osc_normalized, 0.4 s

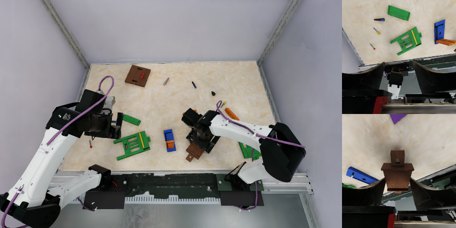R 161 -129 54, 13 -10 -99, -61 -79 0, 72. L 168 255 205, 39 -5 -92, -14 -99 0, 87. Camera -108 -19 862, 48 3 -88, 0 -100 -3

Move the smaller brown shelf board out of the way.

[0.025, -0.036, 0.109, -0.003, 0.003, 0.018, -0.36, 0.000, 0.000, 0.000, 0.000, 0.000, 0.000, -0.99]
